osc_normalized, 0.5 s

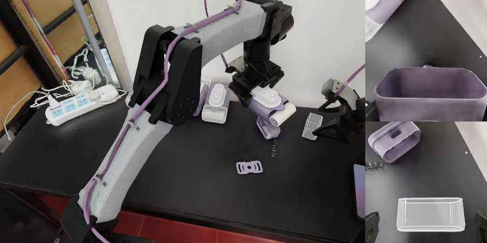R 385 -262 57, 22 66 -71, 94 -34 -2, 89. L 413 -85 107, 9 -14 -99, 66 -74 16, 72. Camera -81 0 562, 64 17 -75, 16 -98 -8

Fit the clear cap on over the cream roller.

[0.004, 0.016, -0.115, 0.000, 0.004, 0.003, -0.99, 0.000, 0.000, -0.005, 0.000, 0.000, 0.000, 0.31]
